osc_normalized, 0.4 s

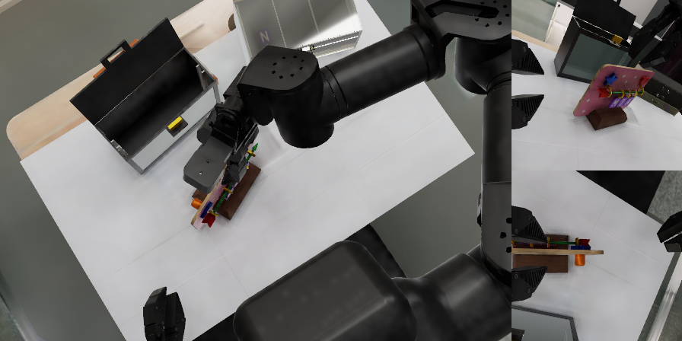R 337 -23 186, -14 27 -95, 89 45 0, 30. L 203 176 131, 78 -44 -45, -60 -30 -74, 25. Camera 145 22 1338, 14 -9 -99, -54 -84 0

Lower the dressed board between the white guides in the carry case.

[-0.008, -0.019, -0.090, 0.007, 0.001, -0.009, 0.52, 0.000, 0.000, 0.000, 0.000, 0.000, 0.000, 0.54]
